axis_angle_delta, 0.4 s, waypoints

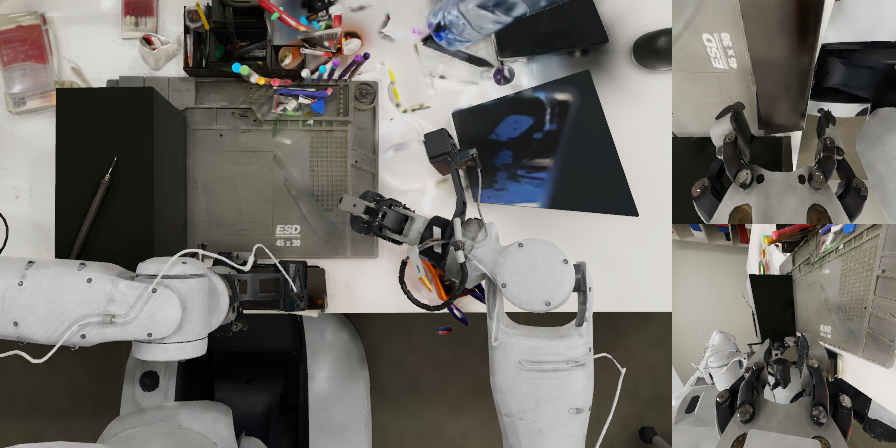R 343 -229 175, 37 82 -44, -10 -43 -90, 36. L 220 -64 55, 0 -14 -99, -100 -2 0, 90. Camera 288 -202 861, 4 -1 -100, 1 -100 1

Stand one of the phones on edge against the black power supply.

right position: 0.0 0.0 0.0; gripper: 3.5
left position: 0.0 0.0 -0.9; rotation: 0.05 -0.44 -0.90 0.4; gripper: 5.0
